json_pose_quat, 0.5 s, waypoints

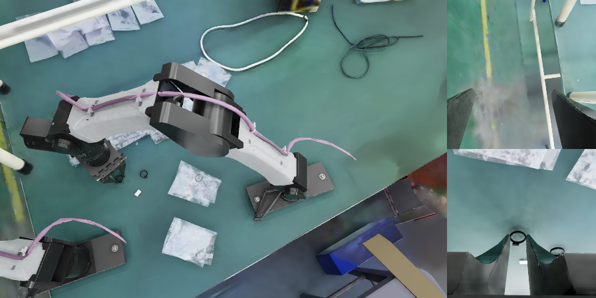R 171 138 19, 9 8 -99, 44 -90 -4, 18. L 276 534 320, 84 2 -55, 1 -100 -2, 87. Camera -113 -37 709, 36 -14 -92, -33 -94 1
{"right": {"position": [0.171, 0.138, 0.019], "rotation": [0.032, -0.972, -0.226, -0.052], "gripper": 0.018}, "left": {"position": [0.276, 0.534, 0.320], "rotation": [0.009, -0.879, -0.001, -0.477], "gripper": 0.087}}

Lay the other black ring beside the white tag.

{"right": {"position": [0.178, 0.138, 0.017], "rotation": [0.016, -0.971, -0.226, -0.078], "gripper": 0.035}, "left": {"rotation": [0.010, -0.879, 0.000, -0.477]}}
